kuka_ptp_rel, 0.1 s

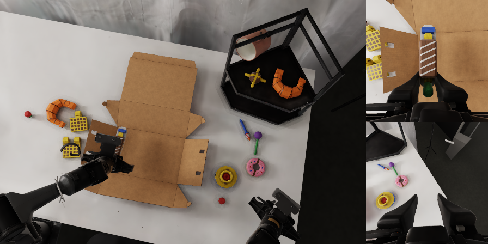R joints -28 59 -40 -1 40 -4, 227 -436 174, 47 -34 -82, -47 -88 10, 48. L joints -43 95 -53 22 39 -56, 286 111 67, 34 2 -94, -3 -100 -3, 34. Camera 122 -165 1272, 27 6 -96, 21 -98 0

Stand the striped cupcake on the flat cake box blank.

R: PTP_REL {A1 -0.92, A2 -0.49, A3 0.45, A4 1.40, A5 0.86, A6 -1.20}
R: GRIP(49.4)
L: PTP_REL {A1 -0.07, A2 0.50, A3 0.33, A4 0.59, A5 -0.61, A6 -0.69}
L: GRIP(0.0)
